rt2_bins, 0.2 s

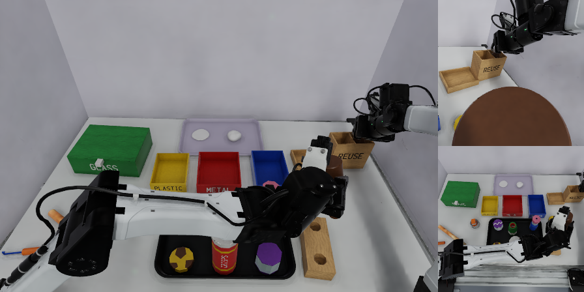R 522 -451 140, 69 -11 -72, 16 99 1, 53. L 229 -235 240, 71 -67 -22, -59 -73 34, 48. Camera -169 5 677, 75 0 -66, 1 -100 1

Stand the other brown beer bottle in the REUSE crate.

0 110 136 141 141 131 124 110 146 158 129 101 157 161 249
